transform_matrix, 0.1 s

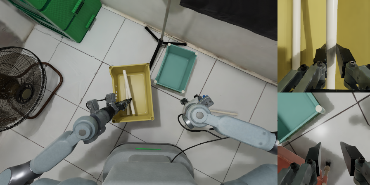R 329 -209 313, 20 -4 -98, -79 -60 -13, 32. L 344 104 404, 43 -51 -74, 9 -80 60, 15. Camera 294 11 1231, 11 5 -99, 1 -100 -5
right matrix: 0.578 -0.792 0.198 0.329 -0.802 -0.596 -0.043 -0.209 0.152 -0.134 -0.979 0.313; gripper: 0.032
left matrix: 0.897 0.086 0.433 0.344 0.324 -0.796 -0.512 0.104 0.301 0.600 -0.742 0.404; gripper: 0.015

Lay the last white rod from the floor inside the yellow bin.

right matrix: 0.518 -0.840 0.160 0.326 -0.844 -0.533 -0.066 -0.235 0.141 -0.101 -0.985 0.287; gripper: 0.038
left matrix: 0.950 0.073 0.303 0.344 0.231 -0.816 -0.529 0.081 0.208 0.573 -0.793 0.403; gripper: 0.000
